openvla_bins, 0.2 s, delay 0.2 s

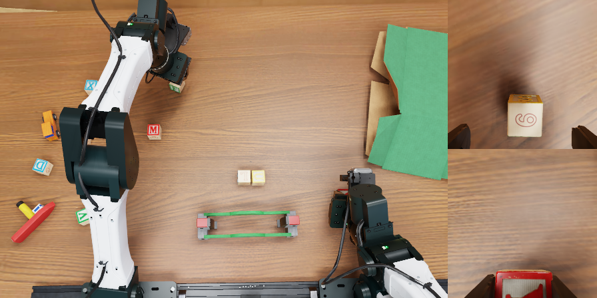R 277 108 865, 2 -34 94, 100 2 -2, 29. L -124 -193 921, 15 3 99, 92 37 -15, 61. Camera 882, -1 -33 -94

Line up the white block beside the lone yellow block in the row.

128 128 128 128 128 128 32 128 128 128 128 128 128 159
